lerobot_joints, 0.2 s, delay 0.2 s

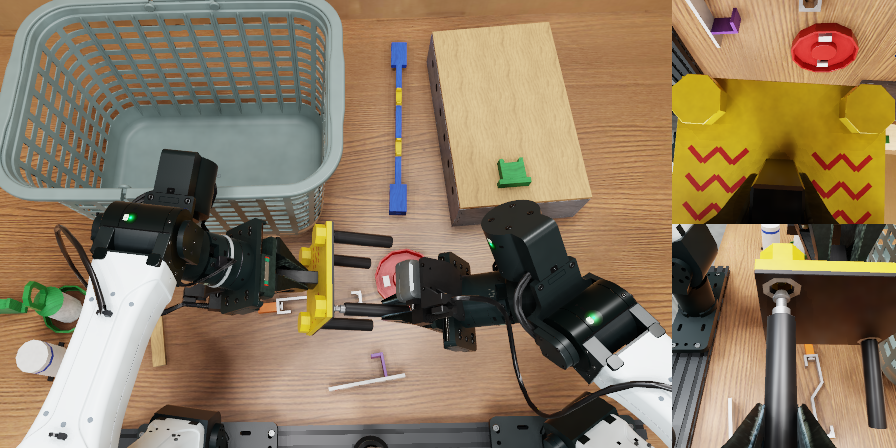R joints 33 56 43 -33 -45 -38, 153 -9 227, 2 86 -51, 100 -2 1, 14. L joints -8 73 61 -71 43 -101, 198 104 210, -3 -70 -72, 100 1 -5, 17. Camera 21 35 895, 34 3 -94, -2 -100 -4
{"right_j1.pos": 33.3, "right_j2.pos": 56.2, "right_j3.pos": 43.0, "right_j4.pos": -33.0, "right_j5.pos": -45.5, "right_j6.pos": -37.6, "right_grip.pos": 15, "left_j1.pos": -8.3, "left_j2.pos": 72.5, "left_j3.pos": 60.6, "left_j4.pos": -71.5, "left_j5.pos": 43.4, "left_j6.pos": -101.1, "left_grip.pos": 18}

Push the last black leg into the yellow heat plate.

{"right_j1.pos": 33.5, "right_j2.pos": 56.1, "right_j3.pos": 43.6, "right_j4.pos": -32.9, "right_j5.pos": -45.3, "right_j6.pos": -37.4, "right_grip.pos": 0, "left_j1.pos": -8.2, "left_j2.pos": 72.6, "left_j3.pos": 60.6, "left_j4.pos": -71.7, "left_j5.pos": 43.8, "left_j6.pos": -101.1, "left_grip.pos": 0}
